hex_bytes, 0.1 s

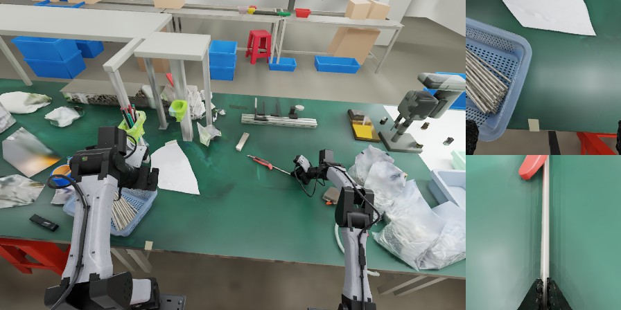R 336 856 701, -62 65 44, 54 -4 84, 6. L -271 557 416, 1 88 48, 100 2 -5, 94. Camera 877, 2 72 70, 100 -3 0

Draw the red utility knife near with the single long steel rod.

7E477A7DD8728007ADFFF800800800800800800000
